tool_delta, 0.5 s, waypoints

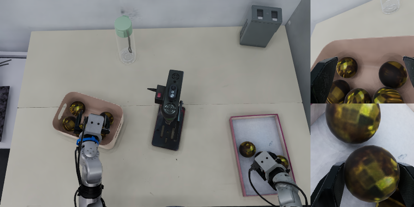R 401 1050 221, -11 74 67, 75 -38 54, 56. L -207 934 346, -5 40 92, 95 32 -9, 80. Camera 1079, 1 92 39, 100 -1 0

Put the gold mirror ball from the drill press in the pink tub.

R555499459481538480489 L502549480483512497501
